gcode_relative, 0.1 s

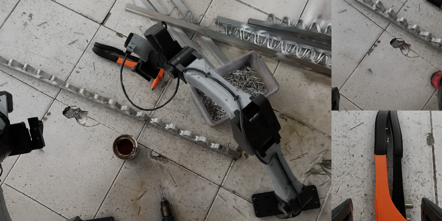R 495 71 70, 34 57 -75, 85 -52 -1, 69. L 277 359 310, 46 0 -89, 2 -100 1, 98. Camera 109 42 1049, 21 -3 -98, -15 -99 0

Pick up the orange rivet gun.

T1 G91 G1 X2.1 Y3.3 Z-7.5 A-0.2 B0.0 C0.0 S63.5
